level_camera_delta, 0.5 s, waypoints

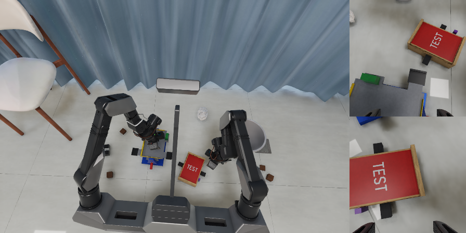R 236 1098 305, -19 98 10, 53 1 85, 56. L -76 992 379, 32 95 4, 10 1 -100, 56. Camera 1284, 2 87 49, 100 -2 0

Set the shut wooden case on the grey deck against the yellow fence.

R482582468501482498499 L562585488498531506499
